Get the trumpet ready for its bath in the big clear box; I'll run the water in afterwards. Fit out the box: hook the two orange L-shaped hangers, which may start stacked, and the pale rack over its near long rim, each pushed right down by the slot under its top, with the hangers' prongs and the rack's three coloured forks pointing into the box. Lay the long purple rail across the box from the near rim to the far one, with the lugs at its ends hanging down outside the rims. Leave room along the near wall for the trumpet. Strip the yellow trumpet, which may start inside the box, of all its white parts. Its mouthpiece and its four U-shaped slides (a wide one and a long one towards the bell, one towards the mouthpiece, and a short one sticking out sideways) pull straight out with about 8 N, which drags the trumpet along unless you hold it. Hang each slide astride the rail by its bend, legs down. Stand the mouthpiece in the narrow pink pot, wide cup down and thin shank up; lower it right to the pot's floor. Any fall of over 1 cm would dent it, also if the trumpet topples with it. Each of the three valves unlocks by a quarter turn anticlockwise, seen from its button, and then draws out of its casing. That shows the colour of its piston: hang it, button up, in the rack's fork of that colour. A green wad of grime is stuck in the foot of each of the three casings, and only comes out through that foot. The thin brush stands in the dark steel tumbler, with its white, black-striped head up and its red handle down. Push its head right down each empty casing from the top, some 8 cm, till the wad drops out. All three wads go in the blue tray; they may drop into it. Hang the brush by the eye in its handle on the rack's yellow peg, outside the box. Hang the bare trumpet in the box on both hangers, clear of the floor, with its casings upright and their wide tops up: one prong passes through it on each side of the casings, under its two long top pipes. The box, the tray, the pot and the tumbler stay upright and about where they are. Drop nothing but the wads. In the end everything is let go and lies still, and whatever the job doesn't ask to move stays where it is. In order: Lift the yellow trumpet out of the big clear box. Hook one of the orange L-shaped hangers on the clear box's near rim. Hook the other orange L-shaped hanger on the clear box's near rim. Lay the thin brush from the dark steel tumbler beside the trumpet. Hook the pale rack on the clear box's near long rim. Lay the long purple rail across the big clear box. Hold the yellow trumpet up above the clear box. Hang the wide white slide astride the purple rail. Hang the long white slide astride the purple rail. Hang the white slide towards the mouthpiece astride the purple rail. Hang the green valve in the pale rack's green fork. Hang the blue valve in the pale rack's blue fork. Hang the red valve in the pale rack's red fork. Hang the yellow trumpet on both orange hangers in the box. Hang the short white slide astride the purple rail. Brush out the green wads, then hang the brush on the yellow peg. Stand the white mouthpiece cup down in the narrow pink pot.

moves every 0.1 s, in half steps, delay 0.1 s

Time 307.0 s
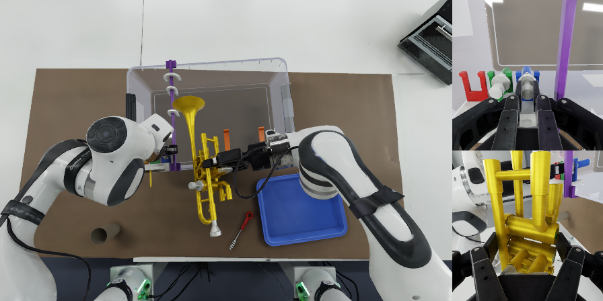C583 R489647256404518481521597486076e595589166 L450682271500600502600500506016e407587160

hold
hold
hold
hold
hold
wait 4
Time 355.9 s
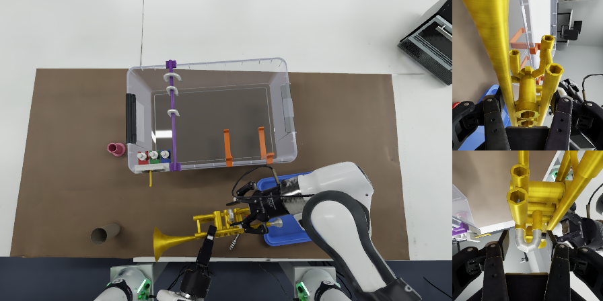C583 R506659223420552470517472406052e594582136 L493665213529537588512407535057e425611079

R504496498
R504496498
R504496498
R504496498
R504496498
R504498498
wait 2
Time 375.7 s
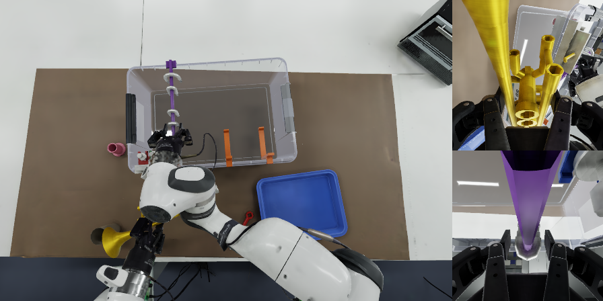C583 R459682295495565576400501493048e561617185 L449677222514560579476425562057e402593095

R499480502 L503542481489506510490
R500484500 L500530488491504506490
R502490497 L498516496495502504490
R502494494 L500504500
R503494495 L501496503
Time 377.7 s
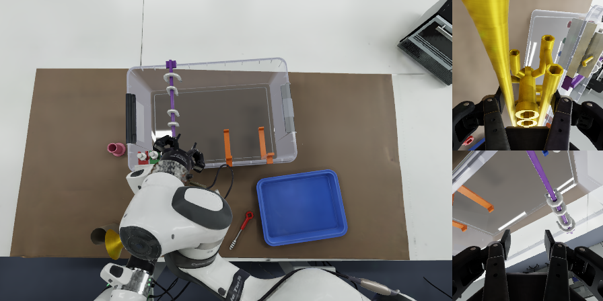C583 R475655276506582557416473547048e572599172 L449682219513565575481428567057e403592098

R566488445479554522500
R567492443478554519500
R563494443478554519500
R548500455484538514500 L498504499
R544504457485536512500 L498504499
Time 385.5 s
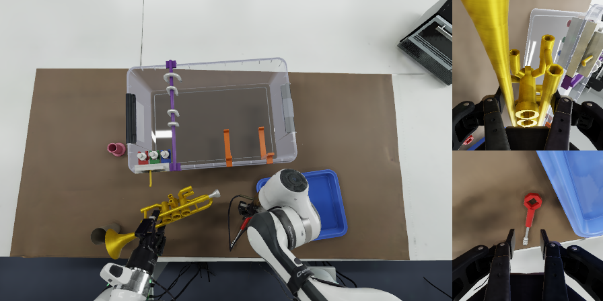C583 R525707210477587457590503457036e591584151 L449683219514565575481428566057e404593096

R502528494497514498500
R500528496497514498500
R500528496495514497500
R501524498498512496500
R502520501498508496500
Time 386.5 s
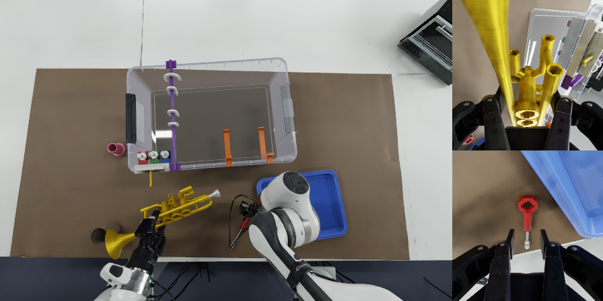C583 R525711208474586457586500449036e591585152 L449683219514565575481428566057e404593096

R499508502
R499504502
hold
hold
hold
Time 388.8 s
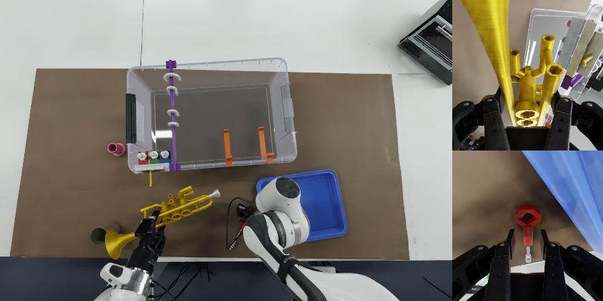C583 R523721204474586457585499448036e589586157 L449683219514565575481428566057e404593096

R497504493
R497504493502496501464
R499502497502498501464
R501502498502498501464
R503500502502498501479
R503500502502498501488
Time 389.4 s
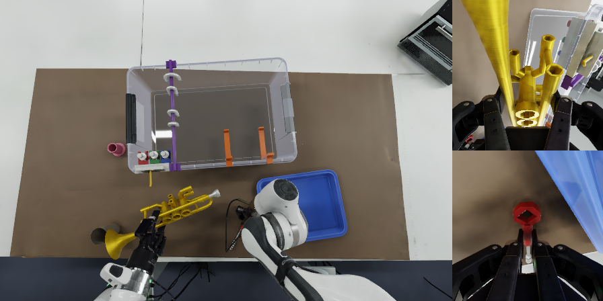C583 R522722203475587457586499448012e589586156 L449683219514565575481428566057e404593096

R503500502500498500488
R503500502500500500488
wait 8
R503470499
R503442499
R503414499
R501390498
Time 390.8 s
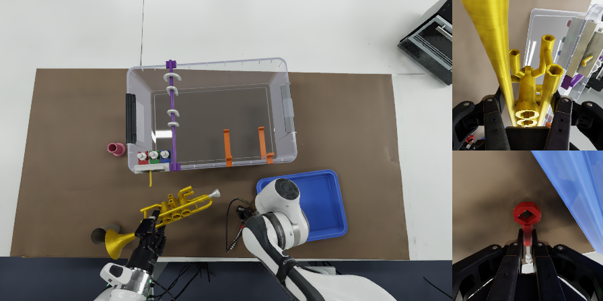C583 R523719204474586457586500449012e590586154 L449683219514565575481428566057e404593096

R503378499502498501490
R506378499504498500490
R518384509511490509490
R530390520518484516490
R540396526524476525490
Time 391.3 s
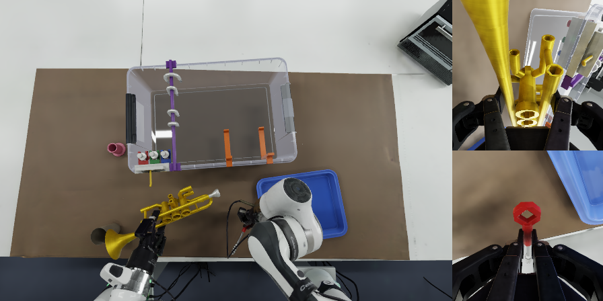C583 R523703206473587459588505453012e593583144 L449683219514565575481428566057e404593096

R545400529527472529490
R548404529527470532490
R549410524527470532490
R547414523525470531490
R548416521527472529490
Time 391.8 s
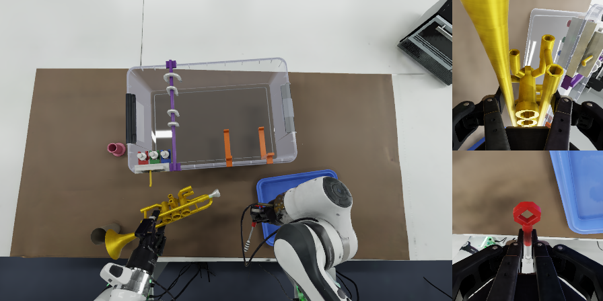C583 R530687214462587469591530473012e597582133 L449683219514565575481428566057e404593096

R545418522527472529490
R544420524527470532490
R543420523527470532490
R543422525527470532490
R539422528527470532490
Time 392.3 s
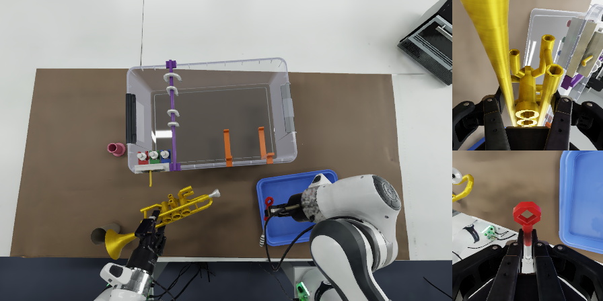C583 R538675222450583476586551498012e601582127 L449683219514565575481428566057e404593096

R538422529527470532490
R538424529525468531490
R538424529525468531490
R538426529525468531490
R537430531525468531490
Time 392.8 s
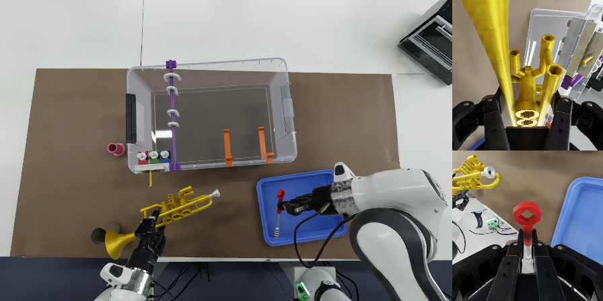C583 R545664228438576480571565526012e605582127 L449683219514565575481428566057e404593096

R536436533524468532490
R537440535524468532490
R536446537523468531490
R536450540523466531490
R536452540523466531490
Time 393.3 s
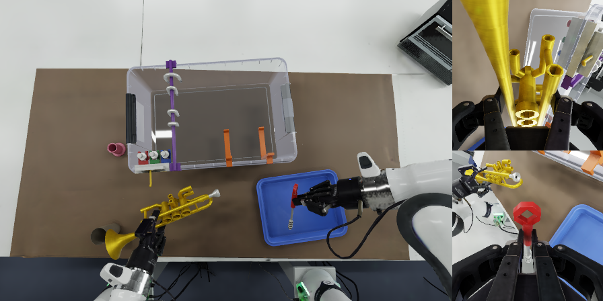C583 R553653234427566481550570552012e607582129 L449683219514565575481428566057e404593096

R536456540521466530490
R525468531513476520490
R523470527511478519490
R519470522512478518490
R521470519512478518490
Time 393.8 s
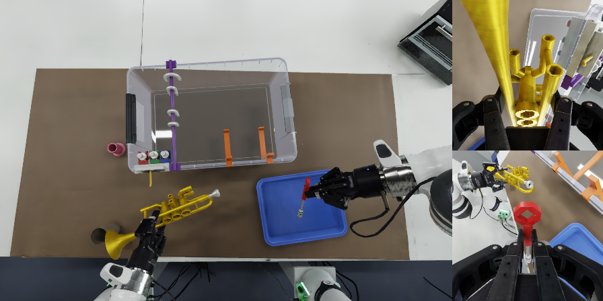C583 R558648239420556478528567568012e607582137 L449683219514565575481428566057e404593096

R518474516507484514490
R517478514504486512490
R514480511504486512490
R515480510505486510490
R517480511505486510490
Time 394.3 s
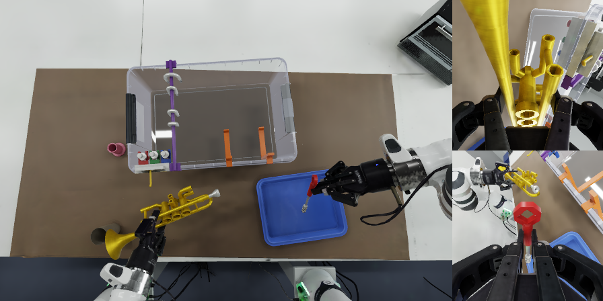C583 R561645241418551475516563576012e607582142 L449683219514565575481428566057e404593096

R517478511504486512490
R515480510502486511490
R512484508498490506490
R507488507496492502490
R502490504494494501490
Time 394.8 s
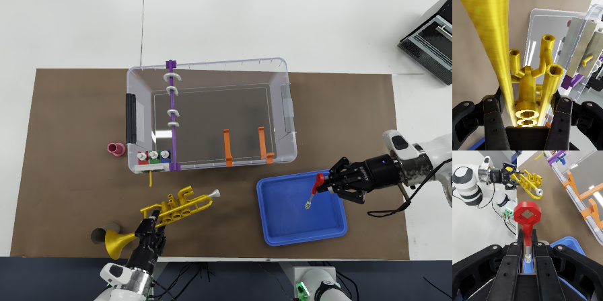C583 R564643243417548473508559580012e607583146 L449683219514565575481428566057e404593096

R502490501494496501490
R503490499494496501490
R503490499494496501490
R502492501
R501496503
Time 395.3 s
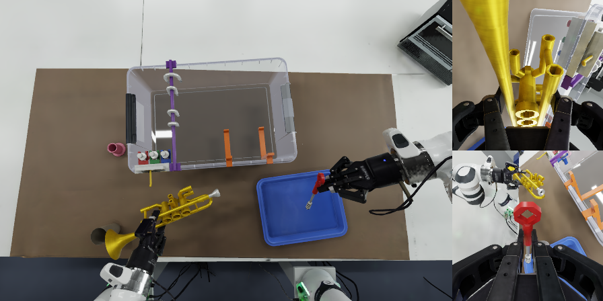C583 R564642243417547471506560580012e607583147 L449683219514565575481428566057e404593096

hold
hold
hold
hold
hold
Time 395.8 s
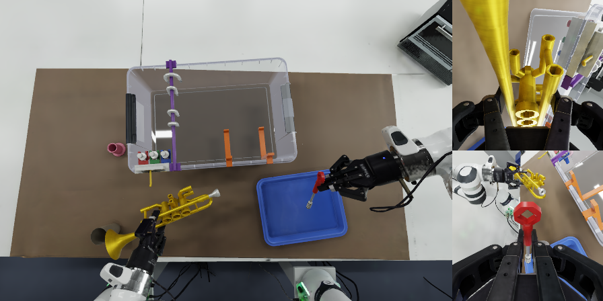C583 R564642243417547469505561579012e607583149 L449683219514565575481428566057e404593096

hold
hold
hold
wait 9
R512490503511492509490
R525482509519482519490
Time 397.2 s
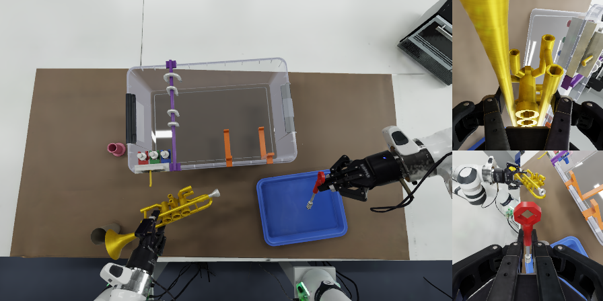C583 R564642243417547469505561579012e607583149 L449683219514565575481428566057e404593096

R525486509517482518490 L529490507504514505490
R524498515513488513490 L558480514506528509490
R514510519507492507490 L562480514506530509490
R505516518505494503490 L578476515505536510490
R504516517503494502490 L586474518506540513490
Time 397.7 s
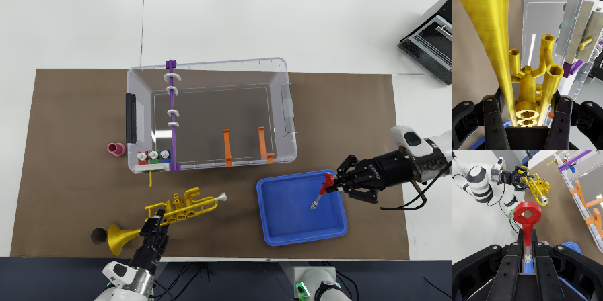C583 R567638243415543468497556583012e607584150 L454680221519563575490425565057e403593096

R504516517503494502490 L576480518502534511490
R503514514503494502490 L583484518504536512490
R502512511 L590488520503538514490
R503506507 L576494518501532513490
L583492518503534514490
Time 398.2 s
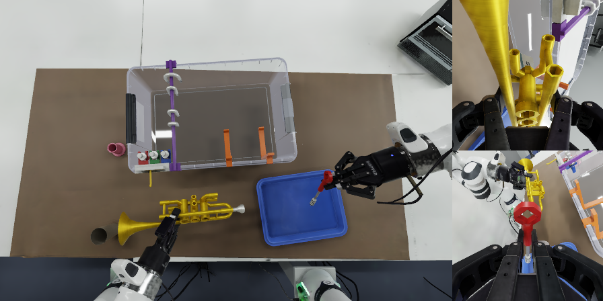C583 R567640245416542466494555583012e607584153 L467673222532559574510420559057e402592098

R501496498 L591488518505538515490
R500494496 L580492516502532511490
R499496494 L585490516504534512490
R497498493 L590488515506538513490
R497498493 L576492515505532510490
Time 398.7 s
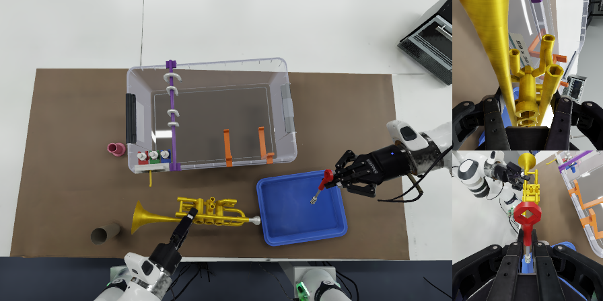C583 R567640245416542466494555584012e607585154 L480668224543557570528418550057e402590102

R497498493 L581490514507534512490
R497498493 L588486514509538513490
R497498493 L574490514506530509490
R497498493 L581488514508532510490
R497498493 L586486515511536512490
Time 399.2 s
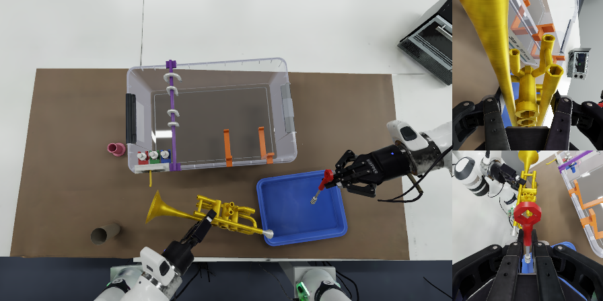C583 R567640245416542466494555584012e607585154 L493664223554555564543417535057e402589105

R497500493 L570490517508528510490
R499502494 L577488517511532509490
R498502496 L583486518512536510490
L596480517517542514490
L601476517520544513490
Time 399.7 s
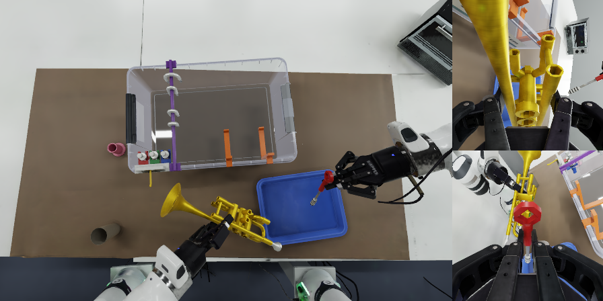C583 R567639244416542466493554584012e607584154 L505659222563553556555418515057e404588107

L603476517521544511490
L601476517521544511490
R501502503 L599476516521544511490
R501502503 L597476515522544510490
L596478514523544508490
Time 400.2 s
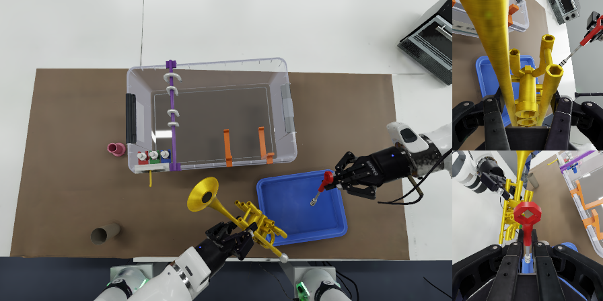C583 R567639244416542466494555584012e607584153 L521652220573551545563424484057e407587111

L594478513525544509490
L593480515525544509490
L591480514525544506490
L588480514525544506490
L587482513526544505490
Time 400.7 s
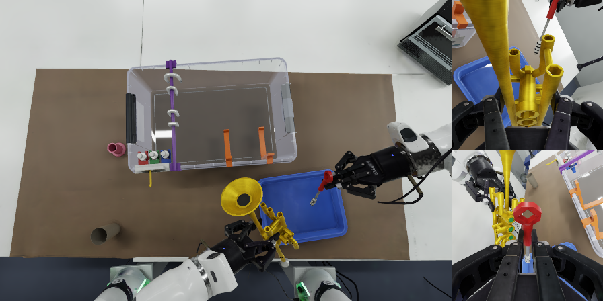C583 R567640244416542466494555584012e607584153 L535647216580550533560435452057e409586117

L584482514526544505490
L581484512526542505490
L565488518516530501490
L559490519514528500490
L555492519513526499490
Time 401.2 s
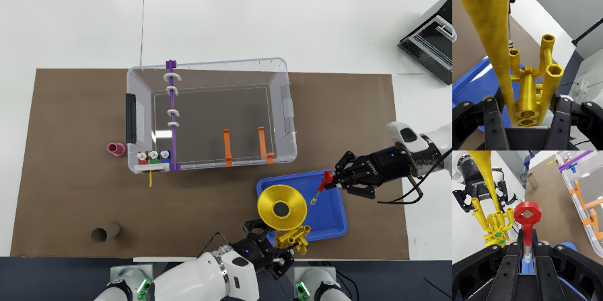C583 R567640244416542466494555584012e607584153 L546643213584550521547451426057e412584124

L550494518513526499490
L544494521507520497490
L541496522505518496490
L538496522505516496490
L539496520507518497490
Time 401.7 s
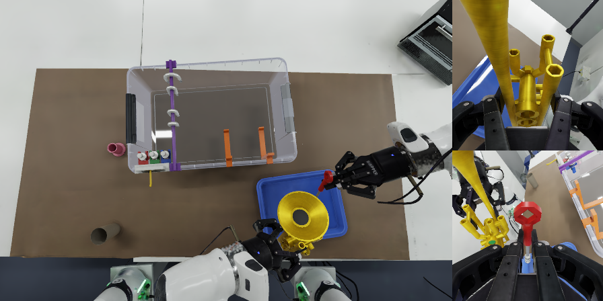C583 R567640244416542466494555584012e607584153 L550642211585551515539460417057e413584128

L539496520507518497490
L541496522505518496490
L537496524503514495490
L531498525499510494490
L526498526497506493490
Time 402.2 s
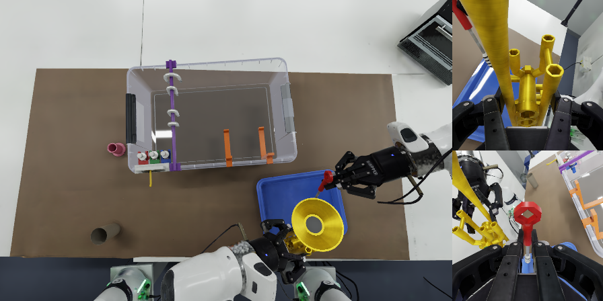C583 R567640244416542466494555584012e607584153 L554642210585552511532467411057e414584131

L521498526494504494490
L520498527493502493490
L519498526493502493490
L518500524494502494490
L514504519493502496490
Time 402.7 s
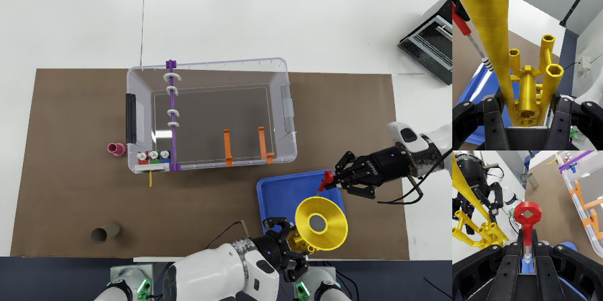C583 R567640244416542466494555584012e607584153 L555641212586551510530467411057e414584133

L511506509495500497490
L506504502
L503502495
L498498492
L497498493
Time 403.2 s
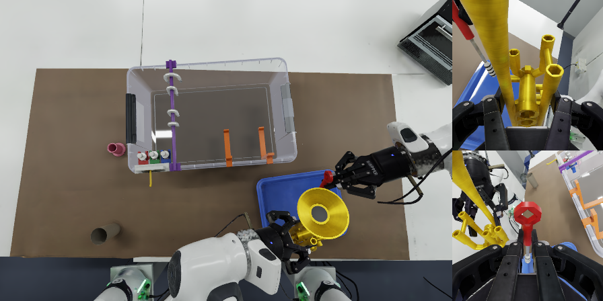C583 R567640244416542466494555584012e607584153 L557642214586550508529464411057e416584138

L495498497
L493498500
L493498500
L506496494512510503490
L520496487523524505490
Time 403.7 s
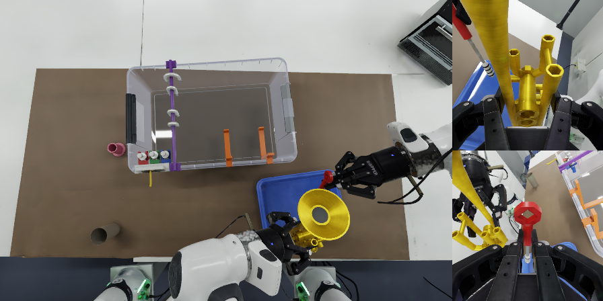C583 R567640244416543466494555584012e607584153 L557642214587549508528464411057e416584138

L531496482532534506490
L540498478533542507490
L545506482532546509490
L549512486532546509490
L550518489531546508490
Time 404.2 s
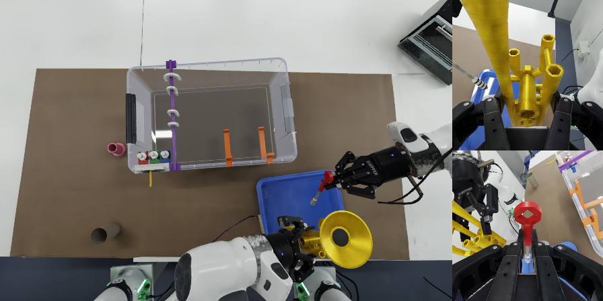C583 R567640244416543466494555584012e607584153 L561640210585552502511485402057e416585140

L550520489532548506490
L546524487532548506490
L545524486532548506490
L543528485531548508490
L540530486531548508490
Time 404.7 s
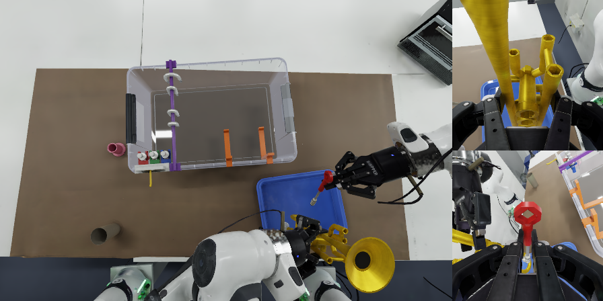C583 R567640244416543466494555584012e607584153 L567642208582557492485508401057e418586149

L538534486531548508490
L535538489531548508490
L533542490531548508490
L530544491531548508490
L528548494532548509490
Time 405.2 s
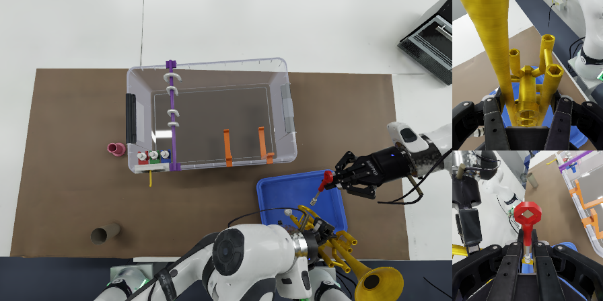C583 R567640244416543466494555584012e607584153 L571646205576563484459528413057e421589158

L525552495531548511490
L522554495531548511490
L521558497531548511490
L518560497530548512490
L516564498530548512490
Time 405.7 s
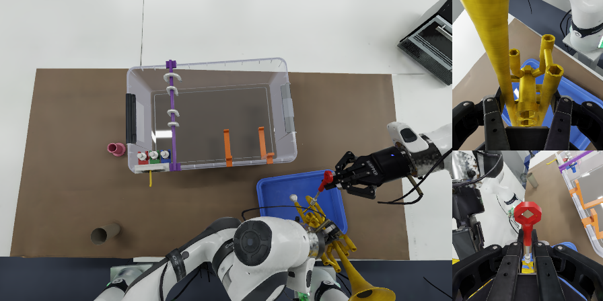C583 R567640244416543466494555584012e607584153 L573652205567571479436542436057e424592165

L513566501529550514490
L511568505529550514490
L507570507529550514490
L506572509529548514490
L503574509528548516490
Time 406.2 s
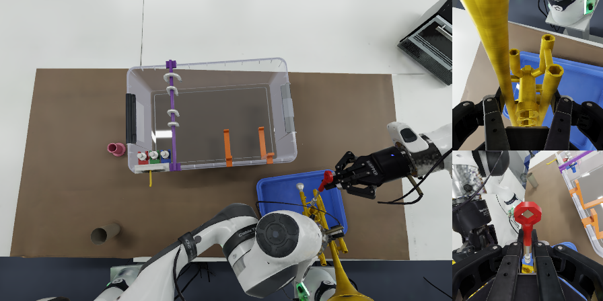C583 R567640244416543466494555584012e607584153 L573660205556580477419547466057e429597171

L501574510529548518490
L500574512529548518490
L497576515529548518490
L496574517526546519490
L494570517523542520490
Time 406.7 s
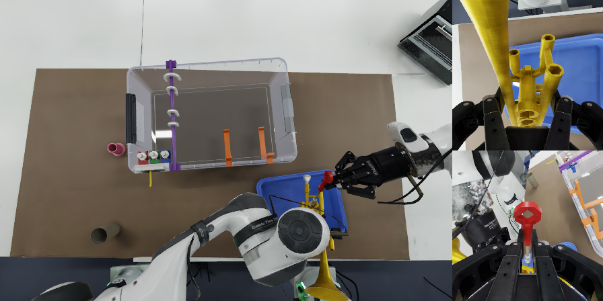C583 R567640244416543466494555584012e607584153 L571669208543588479410544500057e433601175

L495564516520536517490
L498550511515524514490
L499546509511520512490
L496544509511518512490
L493544510512520515490
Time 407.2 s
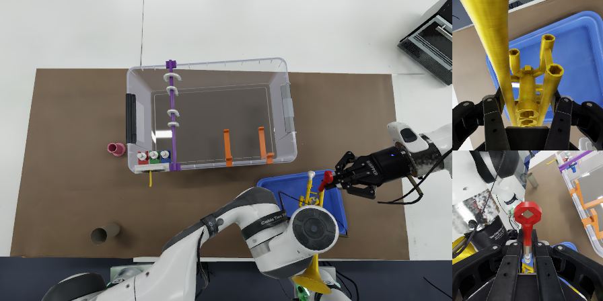C583 R567640244416543466494555584012e607584153 L570675210534592481409538519057e437605177

L493546510512520515490
L495546508512518515490
L495546508510518514490
L497542505509514513490
L497538505505510510490
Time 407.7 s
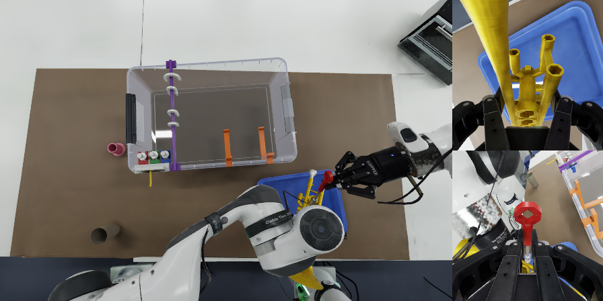C583 R567640244416543466494555584012e607584153 L569678212529594483410533530057e439607178

L500532504506506509490
L498530503505504508490
L499530502505504508490
L499530502505504508490
L500528500503502507490
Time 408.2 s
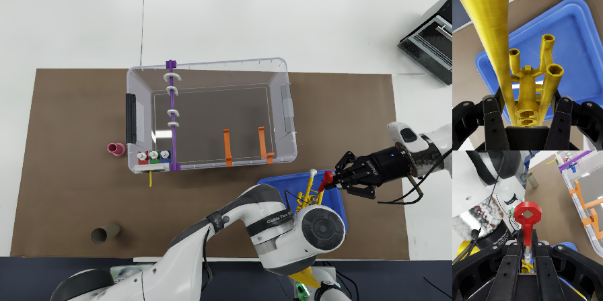C583 R567640244416543466494555584012e607584153 L569679212527595484411531532057e440607178

L501520498
L502510501
hold
L499494502
L497494501
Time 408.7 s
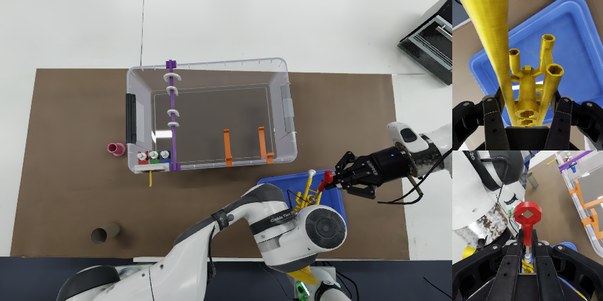C583 R567640244416543466494555584012e607584153 L569683212525595484411529534057e441609179

L497496498
L498498496
L498500496
L498500496
L497500498
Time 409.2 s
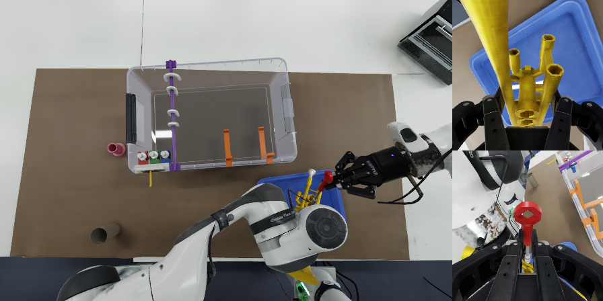C583 R567640244416543466494555584012e607584153 L569682212525595484410529533057e441609179

L496500500
L496500500
L496500500
R507508507496500502490 L496500500
R516516513492498502490 L496500500
R517526506492498502490 L496500500
R516534498492498502490 L496500500
R513538491493496503490 L496500500
R510540485495496504490 L496498500
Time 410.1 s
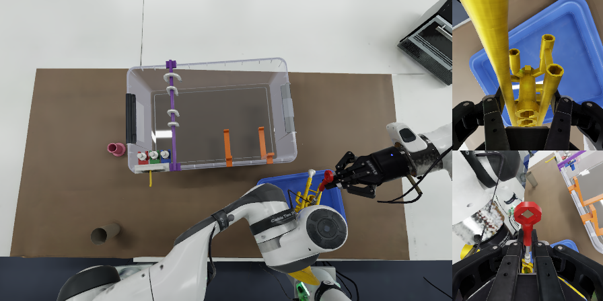C583 R568642244416542466495556582012e607585154 L569683212525595484410529533057e441609179

R509540482 L496498500
R509540482 L497498501
R508532488
R508528488
R508524488
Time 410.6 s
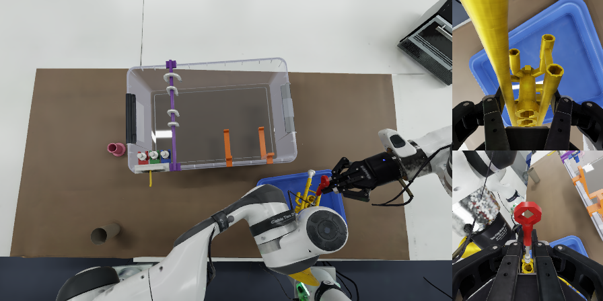C583 R569648241416541464494559581012e607585154 L569682212525596484410529533057e441609178

R508522488
R508516491
R507516490
R508516488
R509516487
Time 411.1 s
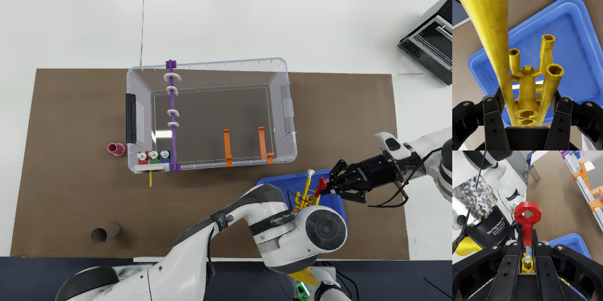C583 R569651240416541463494559580012e607585154 L568683212525596484410529533057e441609178

R507516485
R508510488
R508506491
R507502493
R508500495
